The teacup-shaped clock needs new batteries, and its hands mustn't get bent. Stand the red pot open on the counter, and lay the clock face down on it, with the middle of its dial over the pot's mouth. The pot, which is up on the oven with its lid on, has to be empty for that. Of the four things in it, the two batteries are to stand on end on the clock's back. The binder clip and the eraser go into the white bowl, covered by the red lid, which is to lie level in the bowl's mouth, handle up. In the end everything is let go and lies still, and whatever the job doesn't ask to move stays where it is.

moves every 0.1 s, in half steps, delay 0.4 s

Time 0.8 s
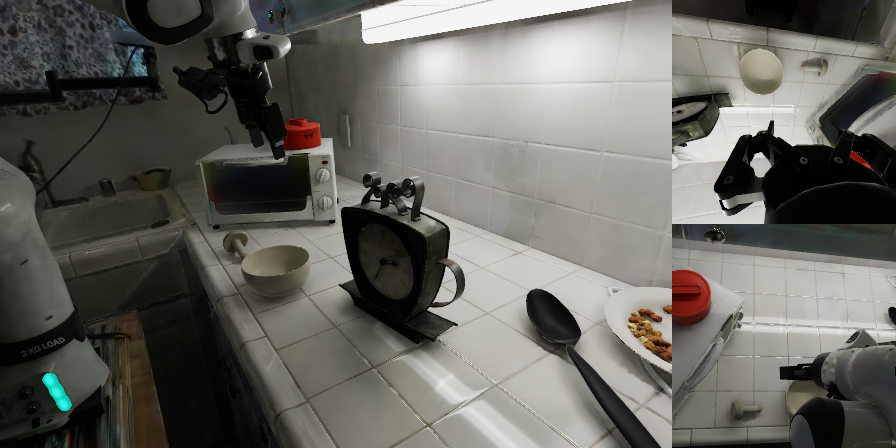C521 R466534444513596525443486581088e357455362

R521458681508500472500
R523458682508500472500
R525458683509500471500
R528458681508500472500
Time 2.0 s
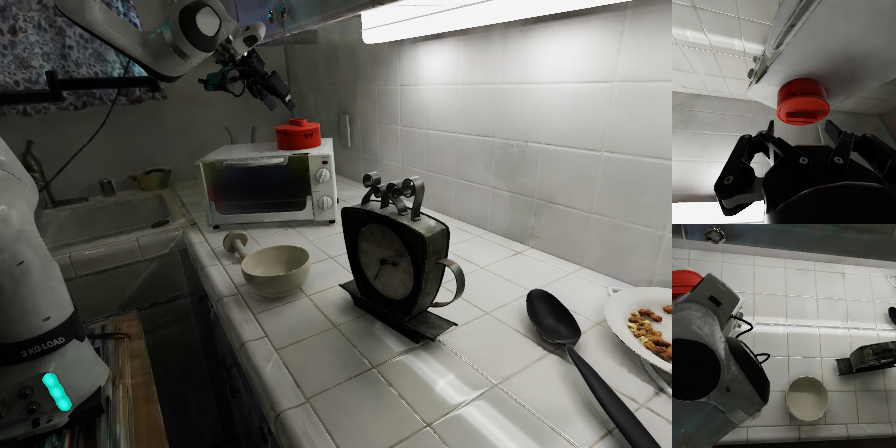C521 R469523513548580537438501578088e377452388

R509488514
R506488510
R507490508
R508494506
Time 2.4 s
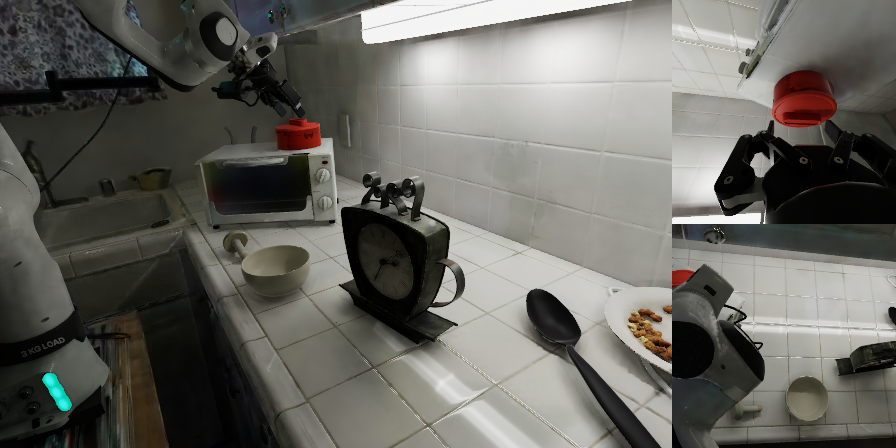C521 R473526516547580537438500578088e383453392

R506498506
R504500505
hold
hold
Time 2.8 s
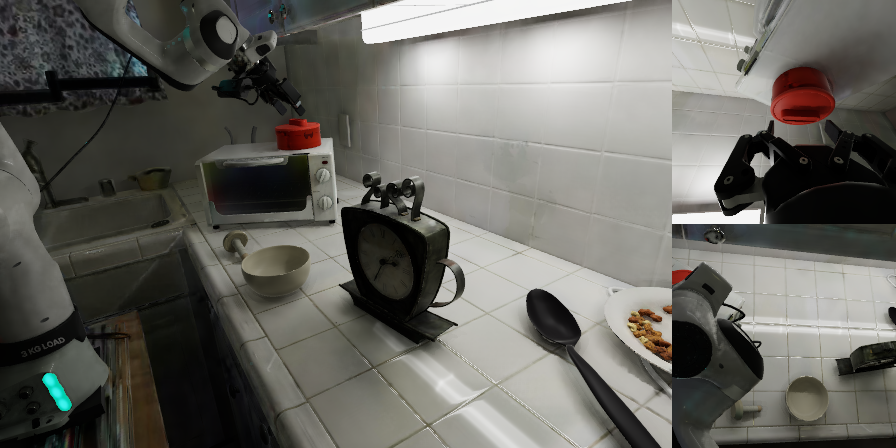C521 R473524517548579538438500579088e384453392

hold
hold
hold
R494504503500510500500
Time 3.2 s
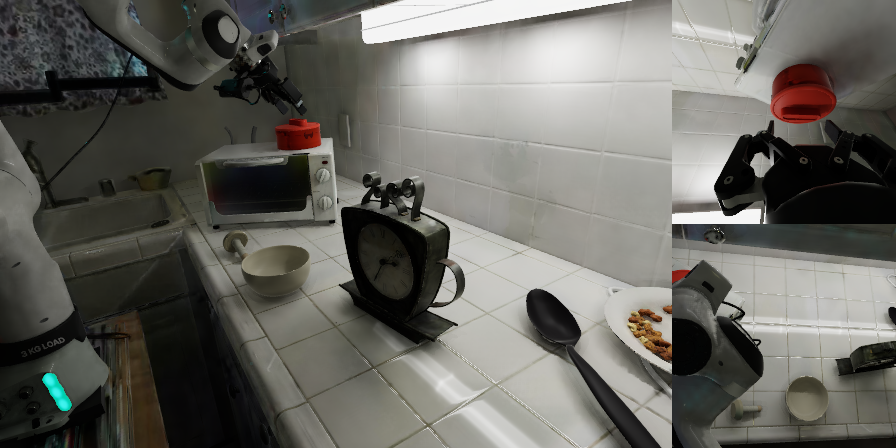C521 R474525518548579538438500579088e385453393

R489510508500520500500
R490510506498518499500
R495508502497512501500
R507512499497508501500
R514516499495506502500
R516522500495504502500
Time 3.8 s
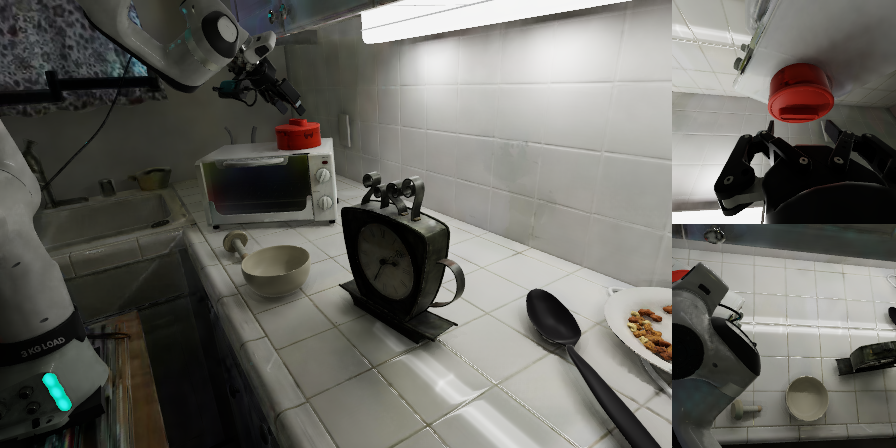C521 R472525519551578537442499582088e385453393

R517524502495504502500
R513520500
R509514500
R505508498
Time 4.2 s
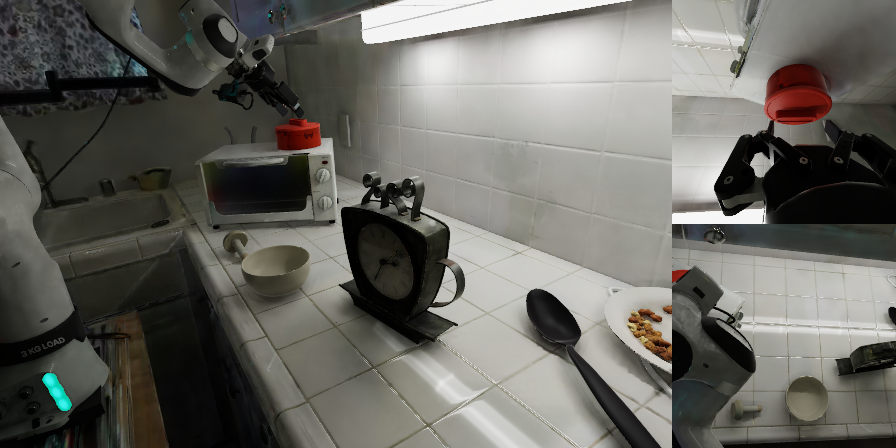C521 R473527520552578536444499583088e387453395

R502504496
R503502495
R501502494
R501502494496502500460
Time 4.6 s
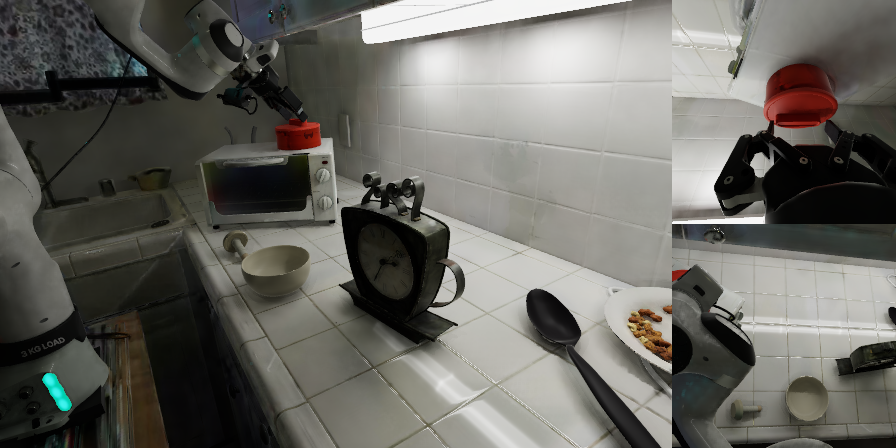C521 R475529521551578535445499583088e389454396

R500502496497500501460
R498502499497500501460
R498502499499500502460
R497502501499500502460
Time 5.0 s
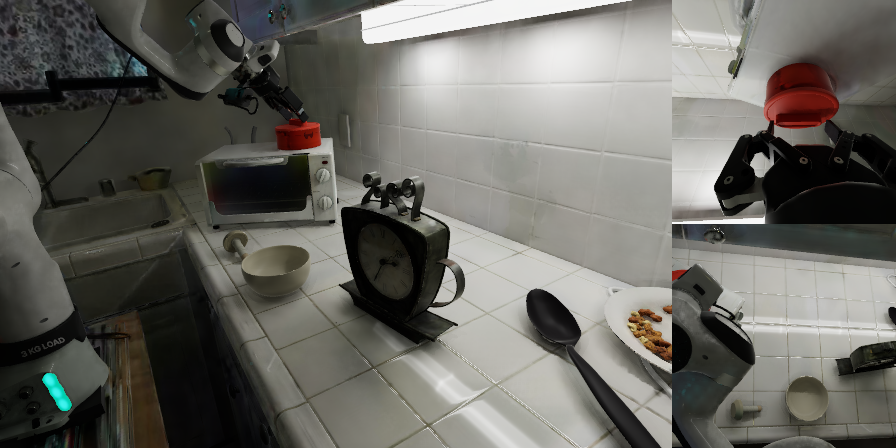C521 R475529521552578534445499584086e389454396

R497502501500500500460
hold
hold
hold
